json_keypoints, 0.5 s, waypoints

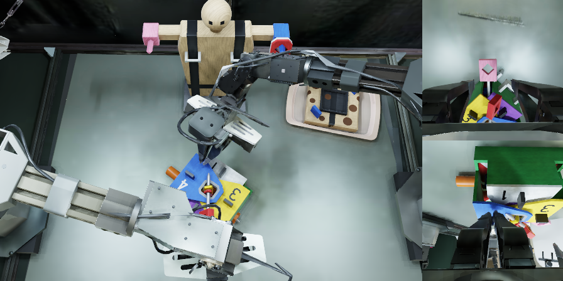R 84 41 109, -52 38 -76, -57 -82 -1, 0. L -104 22 135, 0 2 -100, -13 99 2, 55. Camera -176 27 808, 40 0 -92, 2 -100 0
{"right": {"points": [146.8, -4.4, 200.7, 89.6, 49.0, 109.2, 78.1, 32.6, 108.9]}, "left": {"points": [-104.0, 19.5, 254.7, -108.8, 58.7, 135.3, -98.8, -15.3, 134.0]}}

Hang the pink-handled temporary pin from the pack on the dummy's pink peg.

{"right": {"points": [147.1, -3.5, 187.5, 89.5, 48.8, 95.5, 78.2, 32.3, 95.4]}, "left": {"points": [-101.5, 14.8, 231.9, -106.1, 55.5, 112.8, -96.3, -19.9, 110.9]}}
